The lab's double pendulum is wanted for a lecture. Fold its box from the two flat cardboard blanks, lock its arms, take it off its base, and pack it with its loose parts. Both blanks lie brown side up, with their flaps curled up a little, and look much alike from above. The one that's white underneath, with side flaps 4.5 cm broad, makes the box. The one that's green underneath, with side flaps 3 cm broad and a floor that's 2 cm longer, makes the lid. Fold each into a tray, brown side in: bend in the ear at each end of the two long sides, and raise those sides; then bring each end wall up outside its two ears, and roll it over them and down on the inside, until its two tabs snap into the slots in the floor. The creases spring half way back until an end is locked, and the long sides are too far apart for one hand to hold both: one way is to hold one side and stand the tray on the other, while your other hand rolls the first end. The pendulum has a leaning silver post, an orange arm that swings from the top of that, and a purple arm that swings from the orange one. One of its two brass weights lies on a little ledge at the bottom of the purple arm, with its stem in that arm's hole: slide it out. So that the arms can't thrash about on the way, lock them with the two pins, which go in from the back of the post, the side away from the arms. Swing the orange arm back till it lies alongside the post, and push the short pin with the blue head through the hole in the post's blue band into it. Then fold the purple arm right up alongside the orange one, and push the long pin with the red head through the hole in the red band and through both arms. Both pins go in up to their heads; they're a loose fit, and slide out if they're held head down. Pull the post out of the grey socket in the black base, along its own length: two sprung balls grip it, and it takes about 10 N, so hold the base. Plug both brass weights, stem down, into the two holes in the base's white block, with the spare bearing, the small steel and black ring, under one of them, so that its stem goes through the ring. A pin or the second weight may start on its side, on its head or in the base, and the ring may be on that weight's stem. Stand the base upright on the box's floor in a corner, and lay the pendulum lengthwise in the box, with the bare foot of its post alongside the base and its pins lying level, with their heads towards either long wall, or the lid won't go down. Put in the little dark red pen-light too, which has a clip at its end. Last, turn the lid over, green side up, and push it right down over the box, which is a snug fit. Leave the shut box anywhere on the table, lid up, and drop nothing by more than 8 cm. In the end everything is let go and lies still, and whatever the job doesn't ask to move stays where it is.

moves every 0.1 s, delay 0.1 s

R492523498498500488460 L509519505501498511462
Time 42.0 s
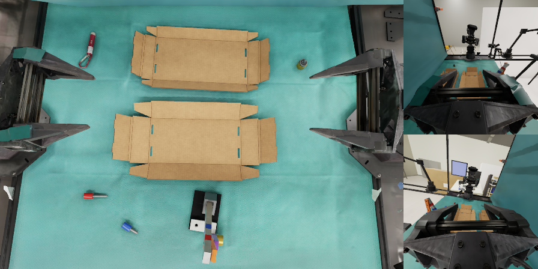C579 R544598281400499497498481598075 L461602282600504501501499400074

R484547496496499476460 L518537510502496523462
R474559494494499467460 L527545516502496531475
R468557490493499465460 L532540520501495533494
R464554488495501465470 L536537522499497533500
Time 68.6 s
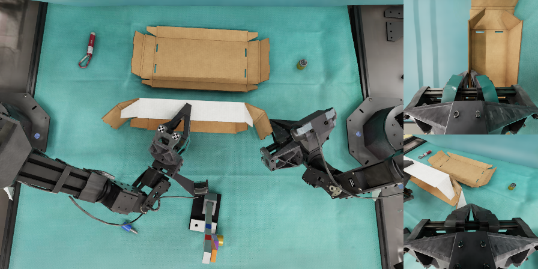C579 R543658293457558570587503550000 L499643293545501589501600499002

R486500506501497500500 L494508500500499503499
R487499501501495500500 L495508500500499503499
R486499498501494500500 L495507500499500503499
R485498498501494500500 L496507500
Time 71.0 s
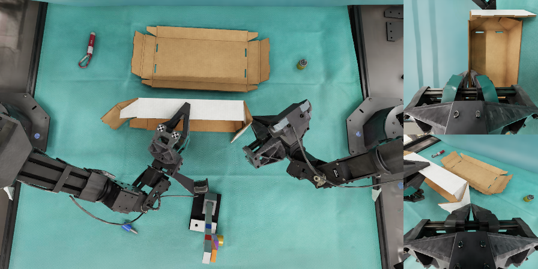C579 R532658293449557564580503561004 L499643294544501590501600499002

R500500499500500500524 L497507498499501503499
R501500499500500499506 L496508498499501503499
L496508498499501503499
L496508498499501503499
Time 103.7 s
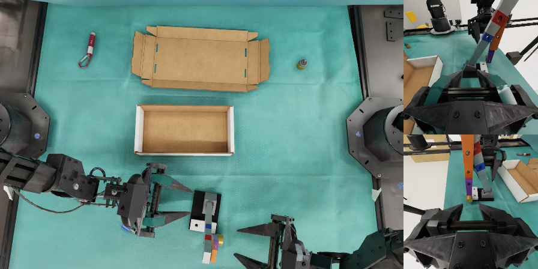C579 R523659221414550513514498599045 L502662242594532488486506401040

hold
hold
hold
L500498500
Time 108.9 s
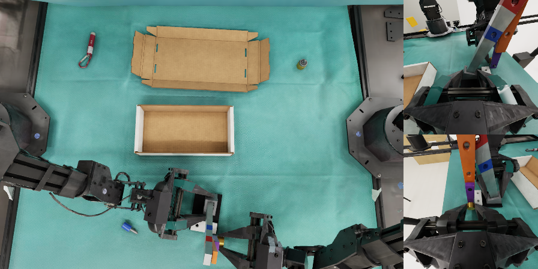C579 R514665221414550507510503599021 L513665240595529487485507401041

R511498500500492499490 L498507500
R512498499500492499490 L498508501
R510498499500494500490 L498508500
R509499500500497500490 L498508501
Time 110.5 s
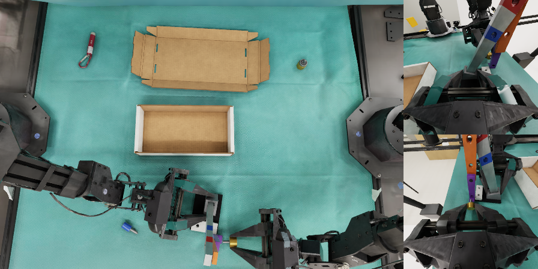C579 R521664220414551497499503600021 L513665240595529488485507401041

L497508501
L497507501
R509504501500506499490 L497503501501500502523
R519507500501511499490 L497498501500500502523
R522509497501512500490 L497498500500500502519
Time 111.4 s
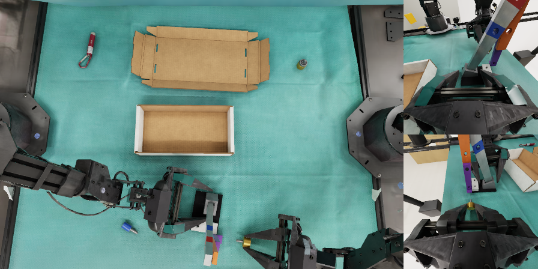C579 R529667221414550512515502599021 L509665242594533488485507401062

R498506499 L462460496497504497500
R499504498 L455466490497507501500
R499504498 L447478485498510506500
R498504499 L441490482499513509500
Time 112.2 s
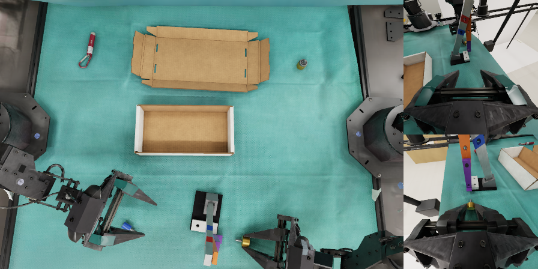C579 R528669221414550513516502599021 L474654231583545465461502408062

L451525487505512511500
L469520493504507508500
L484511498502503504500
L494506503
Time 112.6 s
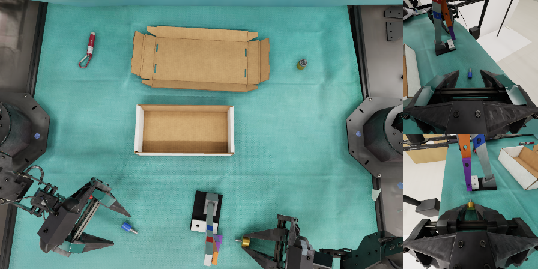C579 R528669221414550513516502599021 L463659227574553459451502413062

L496504504
L497503504
L497502503
L498502502
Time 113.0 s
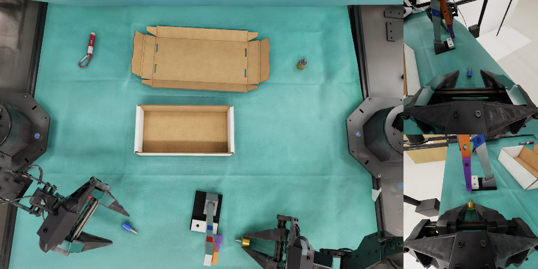C579 R528669221414550513516502599021 L462660228574554459451502413062

L499502501
hold
hold
hold
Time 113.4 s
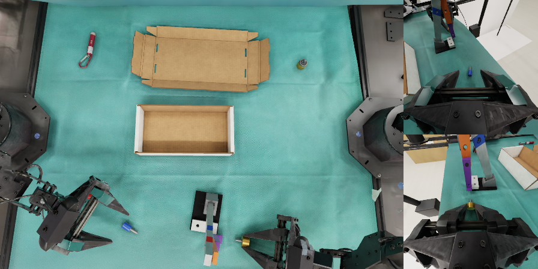C579 R528669221414550513516502599021 L462660228574553459451502413062

R499500500500500500540 L502510499500500501479
R500500501500500500540 L505519498500499501479
R500500501500500499540 L508521497501499500488
R500500501500500499527 L509519496
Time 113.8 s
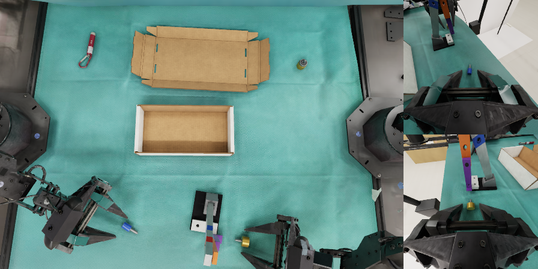C579 R528669221415550513516502599062 L462666228573555460452501413042

R503485501502500501513 L509513496
R507469500503499503505 L508508496
R508465498503499504500 L507505497
R501469501507498507500 L505502497
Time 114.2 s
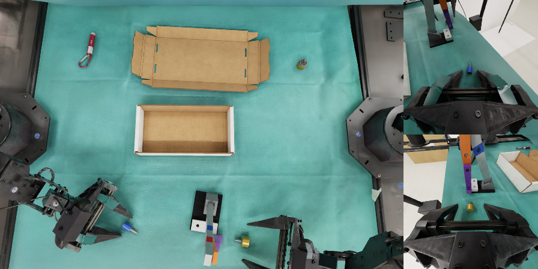C579 R530662220413548514515499599074 L463670227573555461452502412042

R492472506511498510500 L506499497
R486473509514497513500 L505497497
R483471508515497514500 L505498498
R481471509515498514500 L504498498
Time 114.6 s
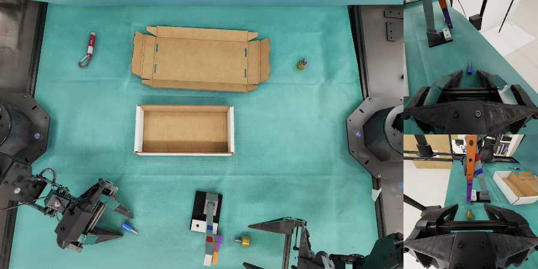C579 R527654221408536516512489599074 L463671227574555461452502412042

R481473510516498513500 L504498498
R482476509515498512500 L503498498
R484479506513498511500 L502499499
R486483505510499509500
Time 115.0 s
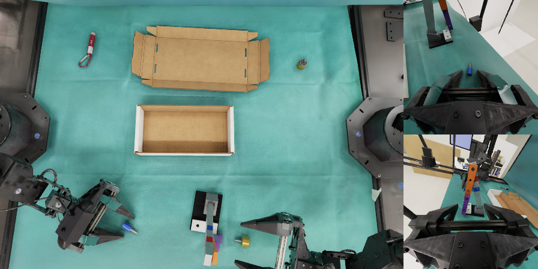C579 R521644223403517517512471595074 L464670227574554460452502412042

R491490504506499506500
R493492504505499505500
R492492504505500505500
R493492505506500504500
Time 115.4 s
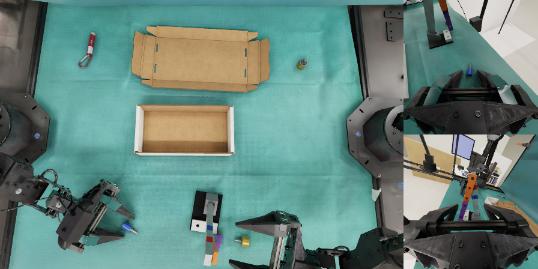C579 R519640223402508516512466593074 L465670227574554460452502412042

R493493505506500504500
R493492504505500504500
R493493505505500504500
R494494504504500503500
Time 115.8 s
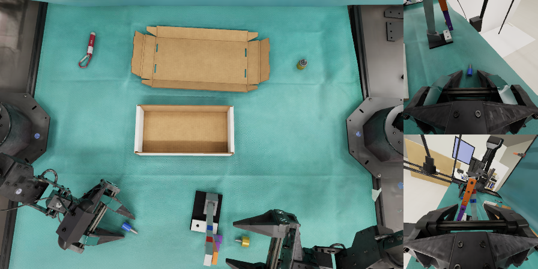C579 R517638224401503515513461591074 L465670227574554460452502412042

R495496503503500502500
R497499502
R498500502
R498500502
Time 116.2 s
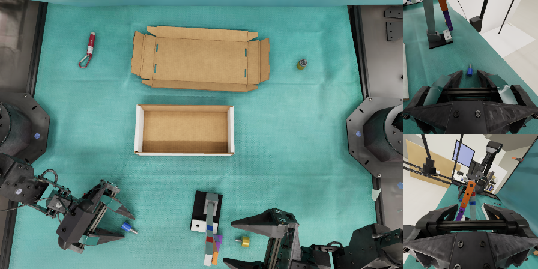C579 R516637224401501515513460591074 L465670227574554460452502412042

R498499502
R498499502
hold
hold
hold
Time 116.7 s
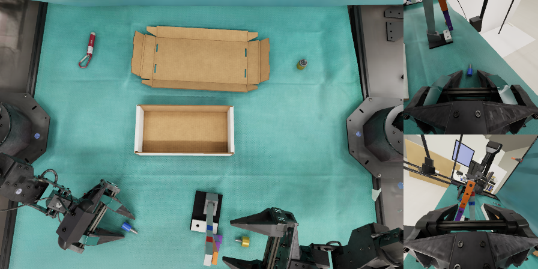C579 R516637225401501515514459590074 L465670227574554460452502412042

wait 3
R491500500 L499500500500500500460
R484501500 L499500500500500500460
R479501503 L499500500500500501473
R479501503500499500500 L499500500500500500488
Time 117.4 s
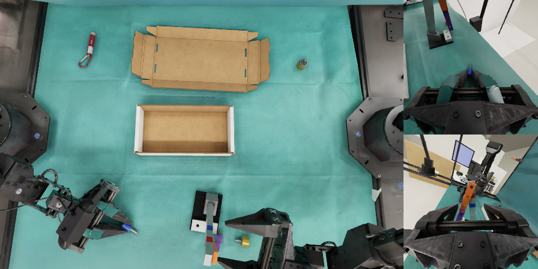C579 R511637225401501516514459590074 L465670227574554460452502412013

R483500505 L500499500500500500488
R487499507 L500500500500500500488
R493498504
R497500502
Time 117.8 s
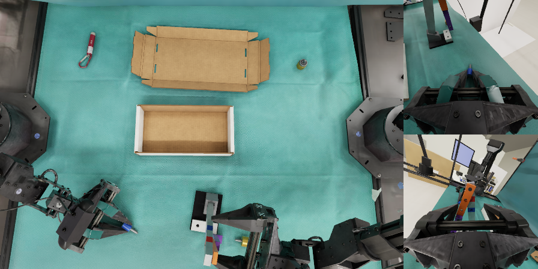C579 R506637227401501515513459590074 L465670227574554460452502412013

L505480501499498499490
R501499498 L512460502499496498490
R501499498 L529450504498490494490
R501499499 L543453506496485491490
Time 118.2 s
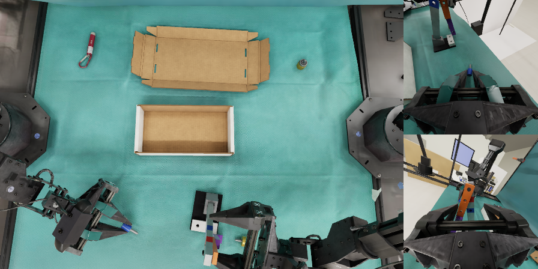C579 R506637227401501515513459590074 L468661228577553464456503410013

L550456507495483489490
L552457509495482489490
L551458508496484489490
L550459507496485490490
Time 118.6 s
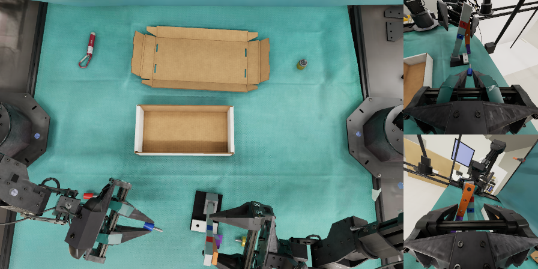C579 R506637227401501515513459590074 L485647231588542479475503403013

L544473503497490493490
L539486498498494496490
R501498499 L525494497499498498490
L513496497
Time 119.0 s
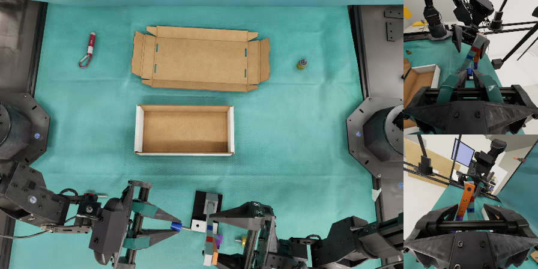C579 R506637227401501515513459590074 L497641232592537486485501401013

R500498499 L506496498
L504496498
L504496498
L504496499
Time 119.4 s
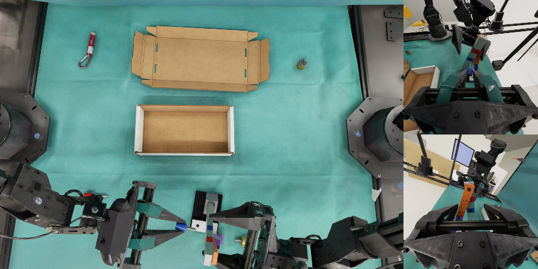C579 R506637227401501515513459590074 L498641231592537486484501401013

L503496499
L502498500
hold
hold
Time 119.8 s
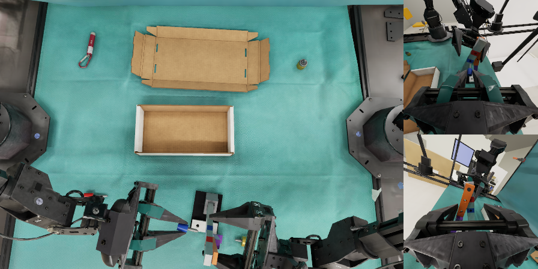C579 R506637227401501515513459590074 L499640231592536486484501401013

hold
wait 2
R500499500500500500460
R500500500500500500460
R500499500500500500460
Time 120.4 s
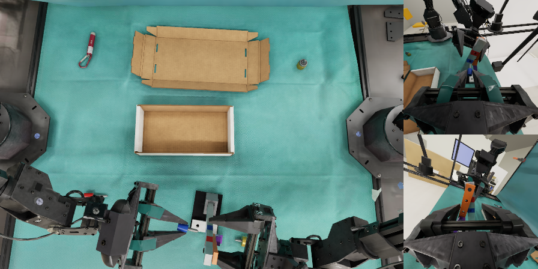C579 R506637227401501515513459590042 L499640231592536486484501401013

R500500501500500500460
R500500501500500500470
R500501500500500499479
R500501501500500499479
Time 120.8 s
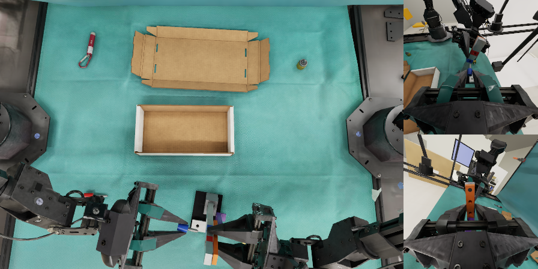C579 R506637227401501515513459590022 L499640231592536486484501401013

R500500501500500500479
hold
hold
hold
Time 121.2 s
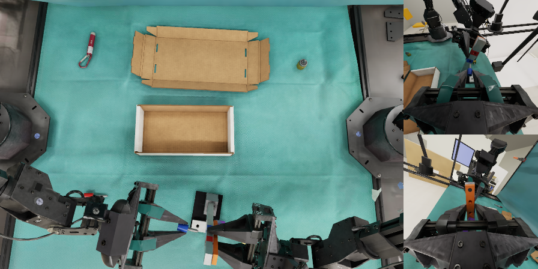C579 R506637227401501515513459590022 L499640231592536486484501401013

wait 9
L502501499500498499490
L505502499500495498490
L507502498500494498490
L506501495500494498490
L503501495499497499490
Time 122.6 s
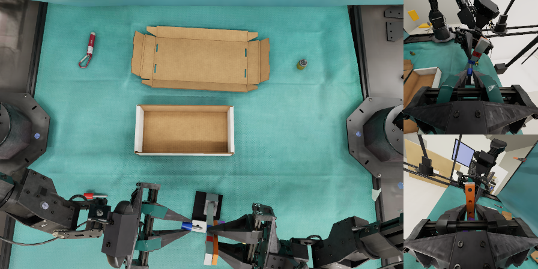C579 R506637227401501514513459590022 L501641232594534493491502400013

L500500496
L499499497
L499500497
L499500497
L498500498
L499500497
hold
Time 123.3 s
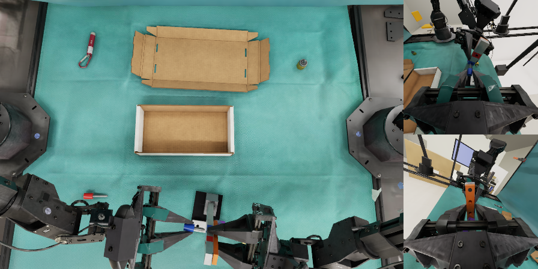C579 R506637227401501514513459590022 L502641231594533493492502400013

hold
hold
hold
hold
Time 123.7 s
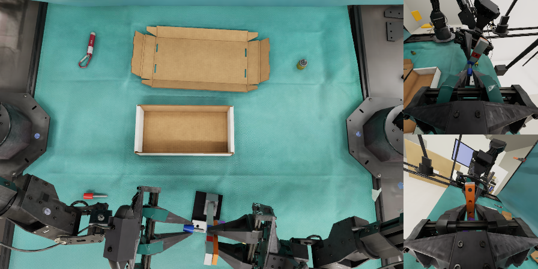C579 R506637227401501515513459590022 L502641231594533493492502400013

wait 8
L502500501
L503500500
L505500500
L505500500
L504501500
L503501502
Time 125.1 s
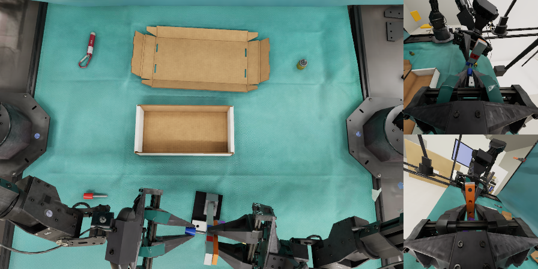C579 R506637227401501515513459590022 L503641230594533493492501400013

L502501502
hold
L504500501
L507500501
L506501500
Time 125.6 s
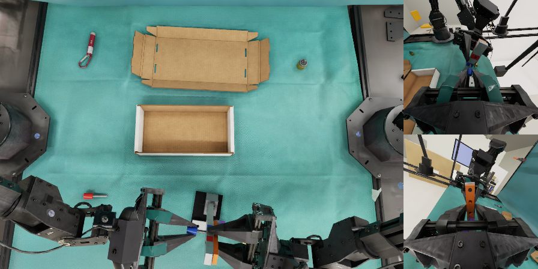C579 R506637227401501515513459590022 L504641230594533493492501400013

L506500499
L507500499
L506500499
L507499499
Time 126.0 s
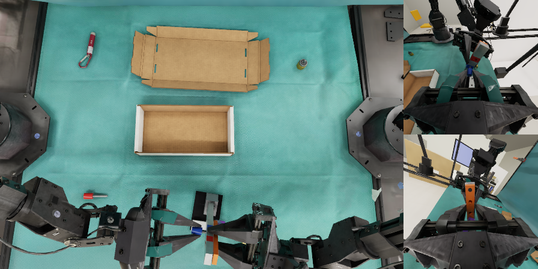C579 R506637227401501515513459590022 L506641230594533493492501400013

L507500499
L506499499
L504499500
hold
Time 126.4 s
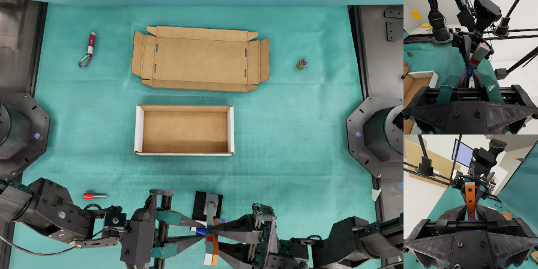C579 R506637227401501514513459590022 L508641230594533493492501400013

hold
hold
hold
hold
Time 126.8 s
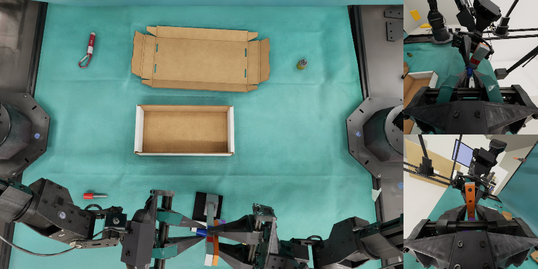C579 R506637227401501514512459590022 L508641229594534493492501400013

hold
R500502501
hold
L500500500
L500500500
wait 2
R499501500500500500540 L500500501500500500528
R500500501500500500540 L500500501500500500528
R500500501500500500540 L500500500500500500522
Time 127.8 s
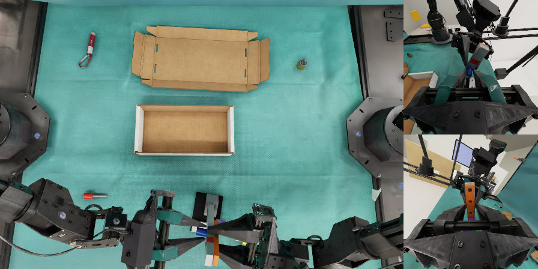C579 R506637227401501515513459590048 L508641229594533492491502400035

R501500498500500500527 L499501501500500500505
R501500497500499500512
R501501497500499500505
R501500497 L499502501
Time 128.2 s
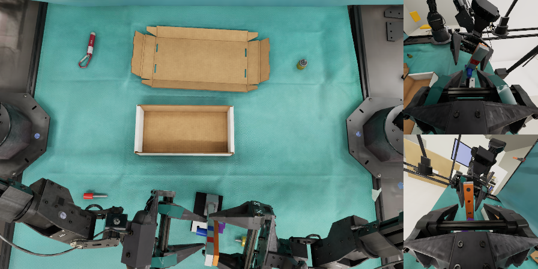C579 R506637228401501515513459590074 L508641229594533492491502400040

hold
R501500498
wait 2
L485499503
L471497506
R511501497 L454501509498498503500
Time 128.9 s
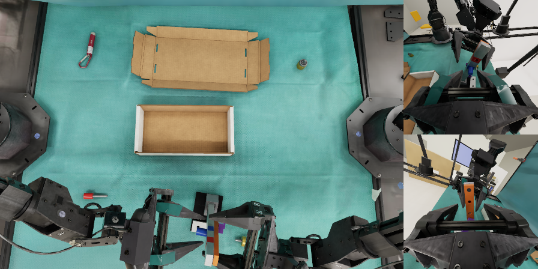C579 R506636227401501514513459590074 L505642231594534494492503400040

R522501497 L444506508496496505500
R529500497499501499500 L437513511494493507500
R532498497 L435514513492491507500
R524507511491502498500 L434512515492491507500
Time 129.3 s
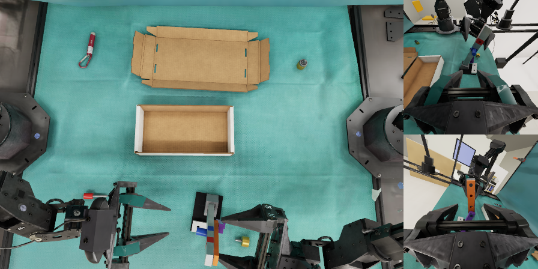C579 R513638226401502514512458590074 L487645234592539497498497400040

R515516522485502497500 L433513517493491507500
R507523531483503495500 L433514517494493507500
R504525534483503494500 L433516517495495507500
R502525535483503494500 L434518518498498507500
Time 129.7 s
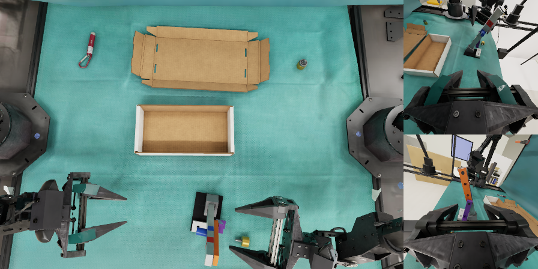C579 R520645233402510514511478597074 L461649240588547502510487401040

R502525534483503494500 L435520519501500507500
R500525533484503494500 L443529517510505507500
R497523532485503495500 L450535517518509506500
R485516525491502496500 L470527513515507504500
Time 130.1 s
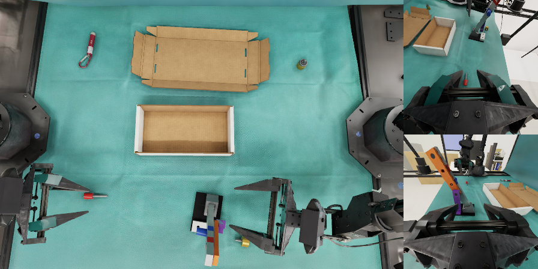C579 R520653243403520513513500599074 L441657244584553502506494400040

R476510519497502497500 L486514509509504502500
R479508501 L497506509505500501500
R486507486501501500500 L499504507504500500500
R492503474508500502500 L499504507503500500500
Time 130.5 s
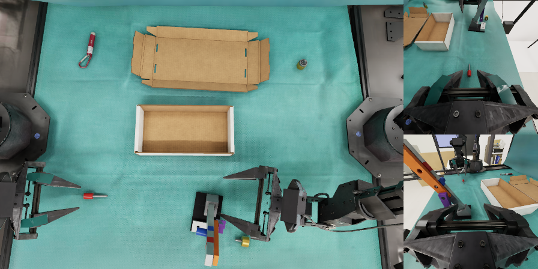C579 R514656246404522514515503599074 L438660244584555501503499400040

R494498469514499503500 L499504506503500500500
R494487469518499505500 L499503504
R494480472519500506500 L499502502
R494473477519500506500 L499502502
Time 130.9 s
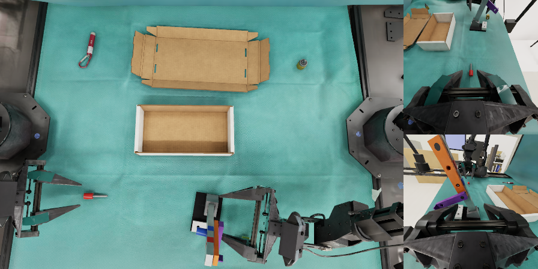C579 R512652234402514515513484598074 L438660246584554503503501400040

R495471480519499506500
R495467485517499506500
R495463488514499506500
R494461492508500505500
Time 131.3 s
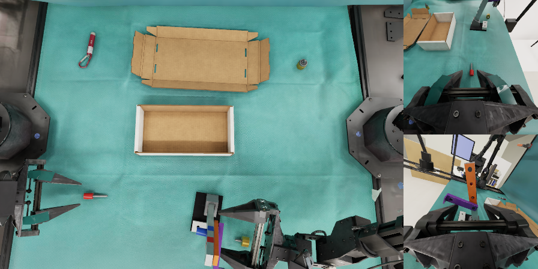C579 R511643227401505515512462592074 L438661246584554503503502400040

R494462493504500503500
R496475495
R497485497
R498492499
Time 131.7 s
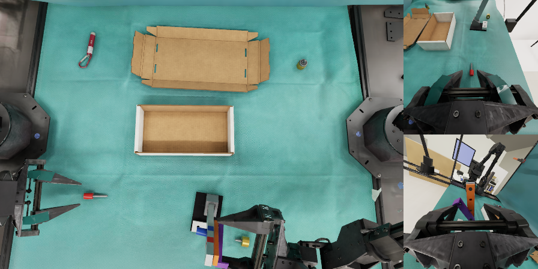C579 R510636226401502514512458590074 L438661246584554503503501400040

R498493499
R498492499
R498492499
R498494500
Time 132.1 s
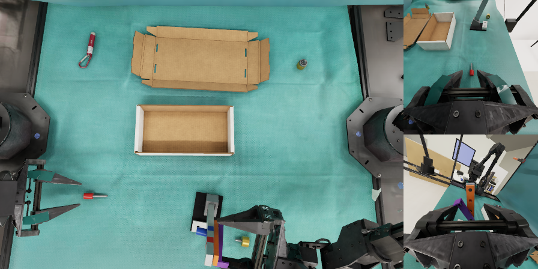C579 R510635226401502514512458590074 L438661246584554503503501400040

R499496500
hold
hold
hold
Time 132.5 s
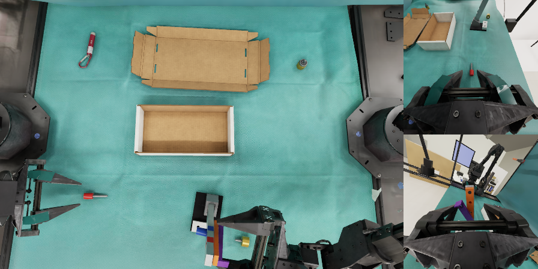C579 R509634225401502514513459590074 L438661246584554503503501400040

hold
R499499499500500500460 L503508499
R499500501500500500460 L504514498501499500500
R499501501500500500460 L505515498
R500501501500500500460 L505513498
